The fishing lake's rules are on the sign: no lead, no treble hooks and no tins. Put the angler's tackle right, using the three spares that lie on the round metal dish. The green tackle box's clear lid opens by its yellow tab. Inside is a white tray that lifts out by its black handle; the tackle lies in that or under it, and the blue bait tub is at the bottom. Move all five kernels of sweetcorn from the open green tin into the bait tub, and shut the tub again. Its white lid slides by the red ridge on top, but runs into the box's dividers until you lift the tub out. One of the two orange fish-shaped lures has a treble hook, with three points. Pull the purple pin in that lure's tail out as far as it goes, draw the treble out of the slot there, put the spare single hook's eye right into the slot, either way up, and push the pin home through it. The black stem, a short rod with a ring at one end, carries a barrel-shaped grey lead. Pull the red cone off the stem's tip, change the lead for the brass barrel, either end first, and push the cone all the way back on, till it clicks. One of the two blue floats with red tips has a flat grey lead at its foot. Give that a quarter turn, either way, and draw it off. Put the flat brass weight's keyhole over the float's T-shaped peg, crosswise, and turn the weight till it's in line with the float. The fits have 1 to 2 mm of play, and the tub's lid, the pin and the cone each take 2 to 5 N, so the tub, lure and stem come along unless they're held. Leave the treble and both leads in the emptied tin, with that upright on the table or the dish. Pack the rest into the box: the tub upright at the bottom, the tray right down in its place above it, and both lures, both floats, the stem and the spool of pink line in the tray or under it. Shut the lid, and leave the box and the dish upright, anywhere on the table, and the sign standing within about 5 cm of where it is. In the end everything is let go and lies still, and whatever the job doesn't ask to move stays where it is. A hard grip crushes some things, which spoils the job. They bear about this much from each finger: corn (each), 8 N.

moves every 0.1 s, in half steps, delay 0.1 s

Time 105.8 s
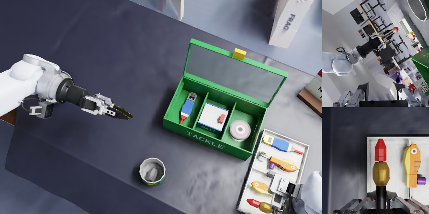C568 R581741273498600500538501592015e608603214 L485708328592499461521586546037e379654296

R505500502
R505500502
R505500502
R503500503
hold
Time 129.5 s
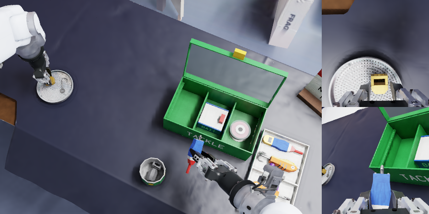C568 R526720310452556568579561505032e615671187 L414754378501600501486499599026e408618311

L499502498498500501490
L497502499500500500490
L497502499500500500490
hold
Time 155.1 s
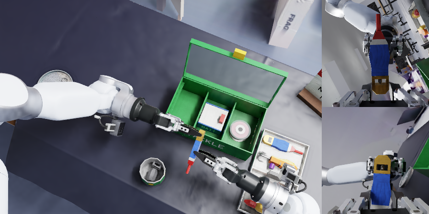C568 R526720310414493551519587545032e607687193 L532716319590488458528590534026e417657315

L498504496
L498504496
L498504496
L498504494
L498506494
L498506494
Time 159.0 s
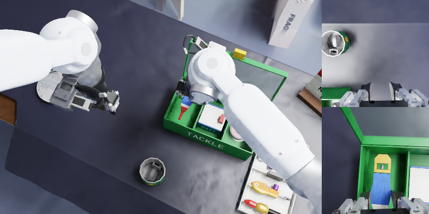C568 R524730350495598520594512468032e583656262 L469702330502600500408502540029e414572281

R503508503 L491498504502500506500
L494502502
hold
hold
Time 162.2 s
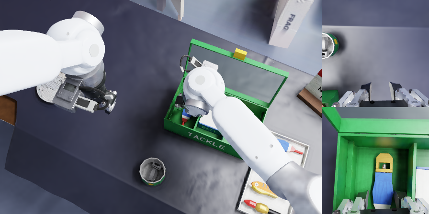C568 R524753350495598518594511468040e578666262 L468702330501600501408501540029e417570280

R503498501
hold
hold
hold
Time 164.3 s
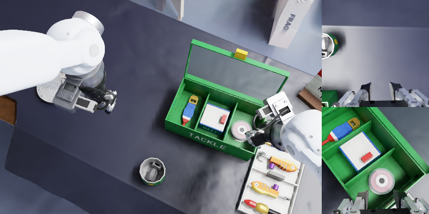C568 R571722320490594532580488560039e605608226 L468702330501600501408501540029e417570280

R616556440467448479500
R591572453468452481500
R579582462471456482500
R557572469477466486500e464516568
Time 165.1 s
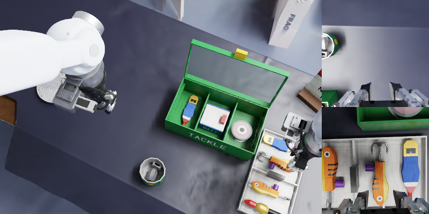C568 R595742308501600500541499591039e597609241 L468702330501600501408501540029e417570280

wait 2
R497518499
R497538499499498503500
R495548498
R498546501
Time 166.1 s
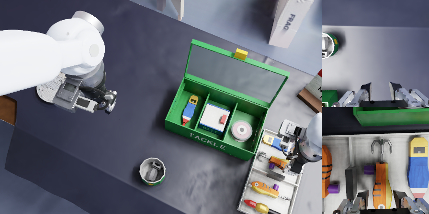C568 R595754307500600499541501591039e597615244 L468702330501600501408501540029e417570280

R496502506500500500478
R497500503500500500478
R496498502500500500484
R496498502500500500489
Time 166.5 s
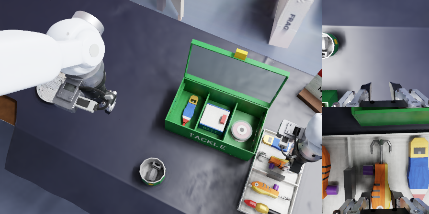C568 R595754307500600500541500591029e597615245 L468702330501600501408501540029e417570280

R494500502500500500489
R494500502500500500489
Re507504495
Re507504495
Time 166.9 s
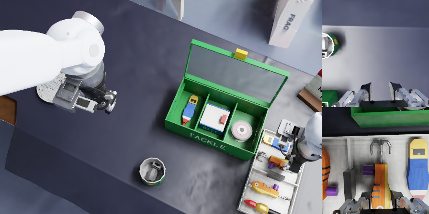C568 R595754308501600500540500591029e597616245 L468702330501600501408501540029e417570280

hold
hold
hold
hold
R502478499 L521498493502500499500
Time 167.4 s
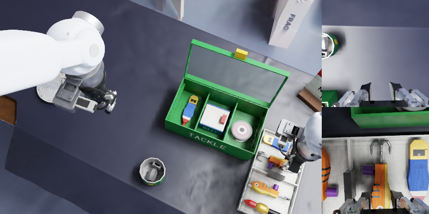C568 R595754307500600499541501591029e597614243 L469702330501600501408501540029e419569280

R502456499 L540498487504500498500
R495428504500502504490 L571498478509500496500
R488416503498506510490 L590498472510500493500
R466420506496518526490 L604498464510502493500
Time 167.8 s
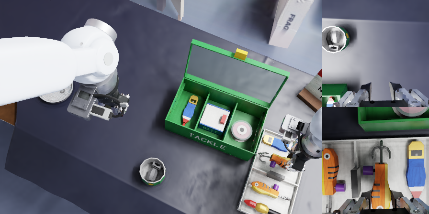C568 R593742307496600497542504591029e598611240 L481702327505600506408502538029e425568279

R446430510493528540490e526510469 L609498464512502493500e538500508
R436434512491536550490e532528473 L612500461512502493500e529510518
R421430519489538557490 L616500457511500491500
R415438519489538557490 L613500458512502493500
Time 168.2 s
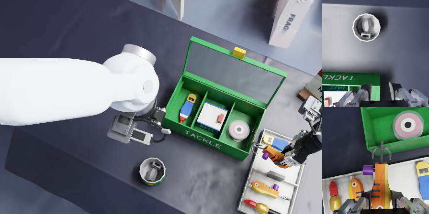C568 R578728307461592494556529578030e603613235 L504701321511598516407504537029e434568280

R416452516489540555490 L607500461511502495500e541522530
R408468509488540557490 L583508471509502496500e518536551
R404480509488538557490 L572514476503502492500
R398492505485538556490 L540528492
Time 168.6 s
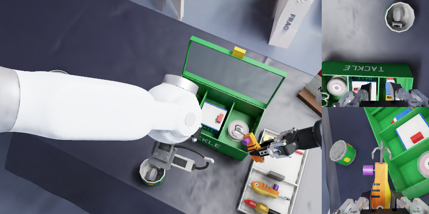C568 R559720310427568504558559557030e608623231 L521702315514596523408505538029e441572285

R393498504485536556490 L520538502e506542550
R392504502486536558490 L506528504e487544551
R394506502486536558490 L505512496
R395510499485536556490 L506500498
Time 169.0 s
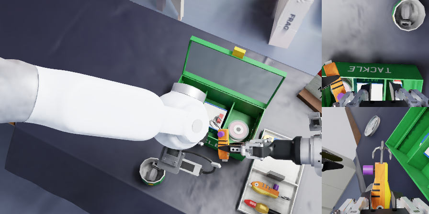C568 R535720313408530525537587533030e612640227 L523707316515596522408505538029e441577292

R398510500485534556490
R418510496488526544490 Le484522524
R438510496492518532490 Le479528528
R468500501496510517490 L505500496
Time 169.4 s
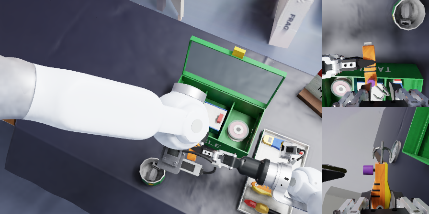C568 R520722313408506540516596522030e613652225 L523707316515596522408506538029e440579294

R488500498e501518493
R502496504e503508492
hold
hold
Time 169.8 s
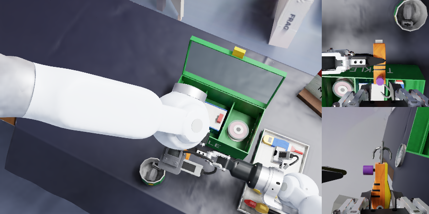C568 R520722313409505540515597521030e613655224 L523707316515596522408505538029e439580295

hold
hold
hold
hold
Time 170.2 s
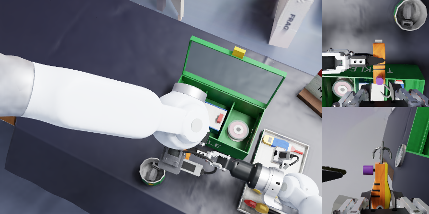C568 R520722313409505540515597521030e613655224 L523707316515596522408505538029e440581296

L504516509499500503500
L510532518497502503500
L507542517e515542535
L505542511e505546537
L505534502
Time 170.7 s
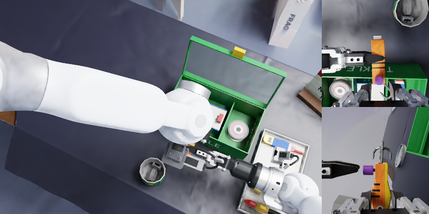C568 R520722313409505540515597521030e613655224 L525714319514597521408504539029e442586300

L504522500
L503512501
L501510502e494522516
L498506501499500503477e493520514
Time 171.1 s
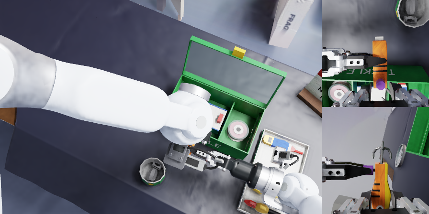C568 R520722313409505540515597521030e613655224 L525717320513597521408504539025e442590303

L501504497498500501477
L504500498500502500485
L500500500500500500493
L500500500500500500493
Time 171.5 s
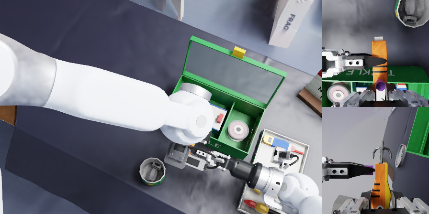C568 R520722313409505540515597522030e613655224 L526717319513597521408504539014e441591304

L500500500500500500493
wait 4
L497496499
L497492499
L497488497
L498486496
L498486496e483508507
L498486496e482512508
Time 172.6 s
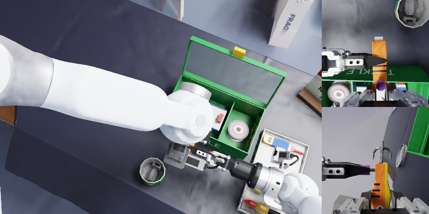C568 R520721313409505540515597522030e613655224 L525715319513597521408504539014e440591304

L498488496
L498488496
L499492498
L499492498
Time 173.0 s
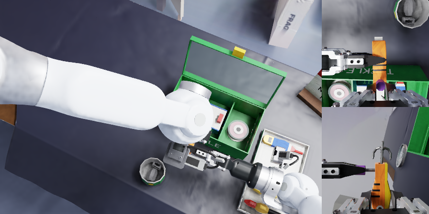C568 R519721313409505540514597522030e613655224 L525714319513597521408504539014e438592304

R503504501 L499494498
R503504501 L499494498
R503504501 L501494497
R503504501 L501494497
R503506501 L501496497
R503508501
R503508501
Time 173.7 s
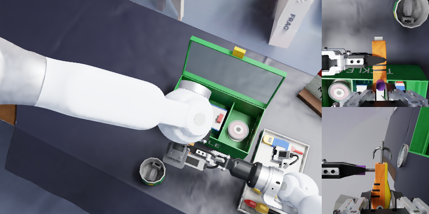C568 R519721313408504540514597522030e613655224 L525713319513597521408504539013e438592304

R504508500
R504508500 L502502499
R504508500 L502506499
R504508500 L502506499500500500515
R504508500 L502506499500500500515
R502504499 L502506499500500500512
R497496499 L500506500
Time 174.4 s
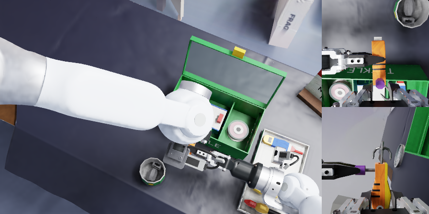C568 R520722313409506541516597521030e613655224 L525713318513597521408504539027e438592304

R497494499 L498506501
R498494501 L498506501
R498496501 L498506501
L496488502
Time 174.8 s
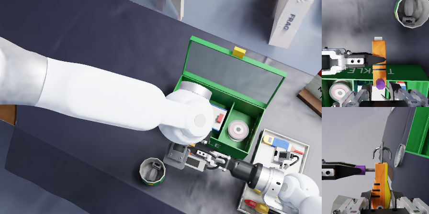C568 R520722313409506540515597521030e613655224 L525713318513597521408504539027e438592304

L496470500500496500500
L499472518498480496515e480504504
L507484536497466493515e486518513
L507498543496464491521
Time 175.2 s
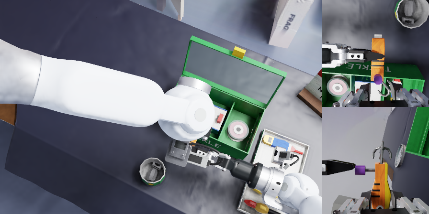C568 R520722313409505540515597521030e613655224 L524710321512597521404506527039e436592305

L507498541497466493513
L501498523498480496508
L502498510
hold
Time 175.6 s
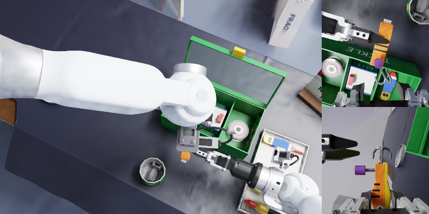C568 R520722313409505540515597521030e613655224 L525710326512597522401510513051e436595306

hold
L504520505499498498500
L508542509
L507556510497498499500
L505554511
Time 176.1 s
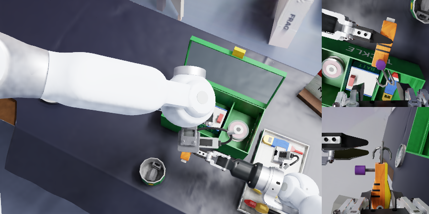C568 R520722313409505540515597521030e613655224 L527716327513597521401511512051e438598308

L503540512
L501528508e502528514
L502516506e497524512
L503510501
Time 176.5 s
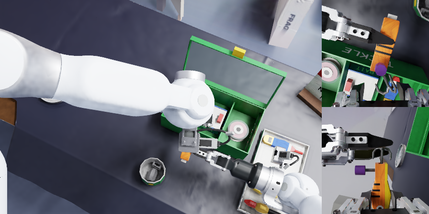C568 R520722313409505540515597521030e613655224 L527723329513597521401511511051e440602310

L503502503499500498463
L502500504500500500463
L501498502500498500473
L500498500500500500486
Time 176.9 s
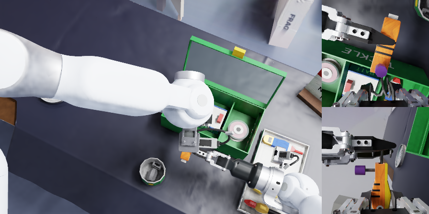C568 R520722313409505540515597521030e613655224 L527723329513597521401511511029e439603311

L500498500500500500486
L500498500500500500486
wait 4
L503498507
L506496515
L513492531
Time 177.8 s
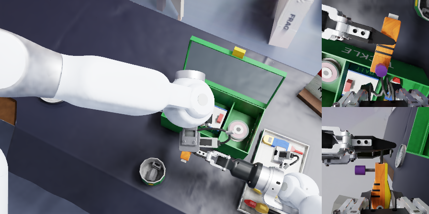C568 R520722313409505540515597522030e613655224 L528722331513597521401511511029e440604311

L518490542
L515478539
L511470530500502500490e493506503
L493442503497508503490e474490496
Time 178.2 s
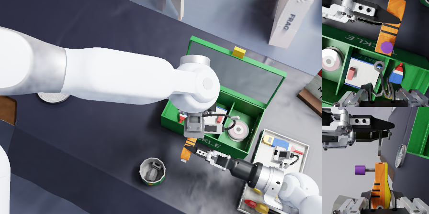C568 R520722313409505540515596522030e613655224 L530719337513597521401510512029e439603311

L479422481493510505490
L461418454493512503490
L445430437493512505490
L423464416492514508490
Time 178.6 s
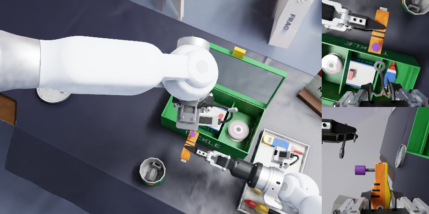C568 R520722313409505540515597521030e613655224 L522704329510598514402507518029e430599308

L418488405492516508490e419500489
L416530405491516508490e428524500
L428556413490516507490
L442594431490516507490
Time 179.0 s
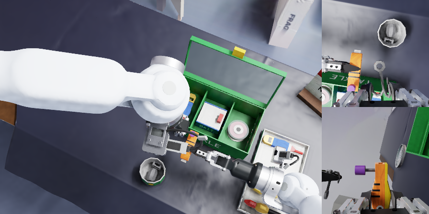C568 R520722313409505540515597521030e613655224 L507707312507599508404504528029e419600307

L455616450491516508490
L464626461489514511490
L474622470489514509490e524576535
L483596481492508506490e517570530
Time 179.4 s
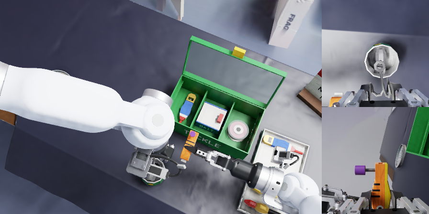C568 R520722313409505540515597521030e613655224 L500730305502600502408501539029e419609311

L490572487494502502490
L497536497
L497516497
L500504500
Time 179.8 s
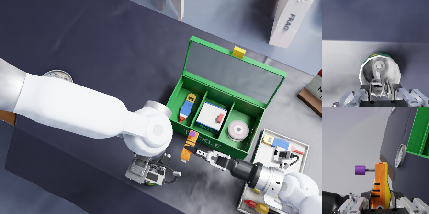C568 R520722313409505540515597521030e613655224 L499738303501600500408501540029e421617315

hold
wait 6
L501518502
L499534503501500502490
L496536500
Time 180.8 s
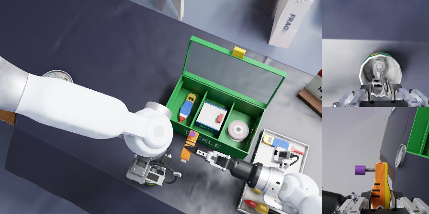C568 R520722313409505540515597521030e613655224 L499743303501600500408500540029e422618315

L499528498
L500518500
L499512498
L500504500500500500514
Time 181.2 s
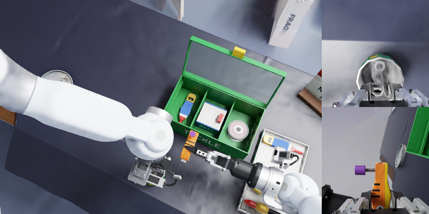C568 R520722313409505540515597521030e613655224 L499746303500600500408500540030e424620316

L500502500498500501508
L500500500500500500506
hold
hold
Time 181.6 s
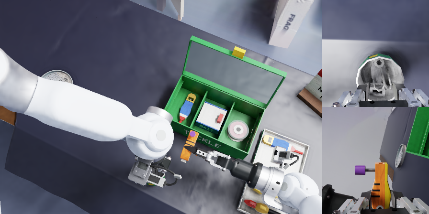C568 R520722313409505540515597521030e613655224 L499746303500600500408500540037e424620316

hold
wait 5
L501478502
L501456502
L492454517502498499500
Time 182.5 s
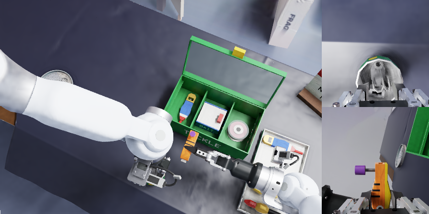C568 R520722313409505540515597521030e613655224 L498741303500600500408500539037e421619315

L479466526502494499500
L448486552503488501500
L427500574504482500500
L411506592506478499500e402524474
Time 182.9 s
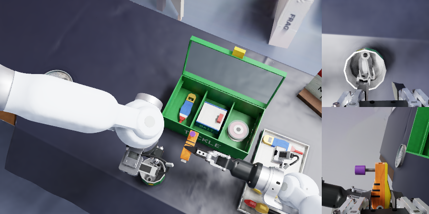C568 R520722313409505540515597521030e613655224 L487739315500600503405499531037e409618311

L406506596506476499500e401530471
L404508595504476500500
L404508595504476500500
L403506600506476499500
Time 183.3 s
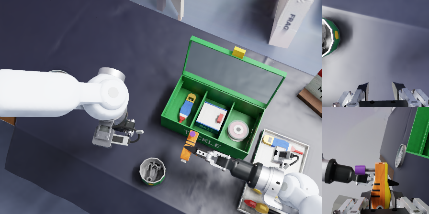C568 R520722313409505540515597521030e613655224 L471740331500600505402499518037e395622306

L403506600506476499500e438530468
L402506601506476499500e446532471
L403508600506474499500
L403506600506474499500
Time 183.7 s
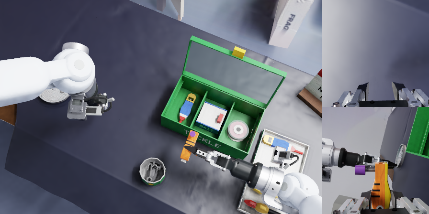C568 R520722313409505540515597521030e613655224 L452742351499600510400499502037e384626300

L401506599504476500500
L400508597504476500500
L402508596506476499500e490524496
L419508576504482500500e493522499
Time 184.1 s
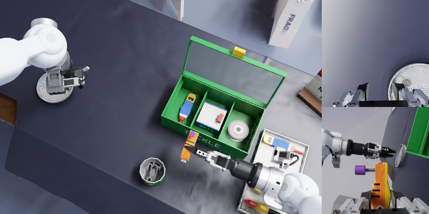C568 R520722313409505540515597521030e613655224 L431743371498599513401500485037e381629299

L441504556503486501500
L472500531503492501500
L492500512
hold
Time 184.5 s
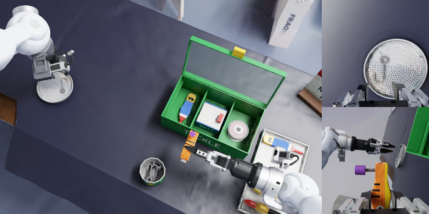C568 R520722313409505540515597521030e613655224 L425743376497599514402500480037e381631299

hold
hold
L502520506499510498500
L504540509499520498500
L496546506500512500500
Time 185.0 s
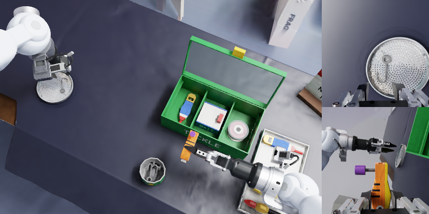C568 R520722313409505540515597521030e613655224 L427747378499599515401501487037e382632299

L494542502
L494530502
L494522502
L494518501
